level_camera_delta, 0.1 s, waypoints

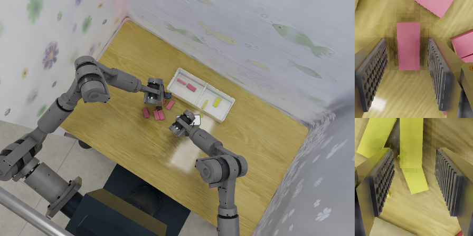R 38 1415 179, 0 100 1, -100 0 -3, 33. L -84 1424 301, 1 100 0, -5 1 -100, 33. Camera 1458, 0 99 15, 100 0 0

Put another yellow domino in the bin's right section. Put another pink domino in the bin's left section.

R502507498499501500502 L499507499500500500502
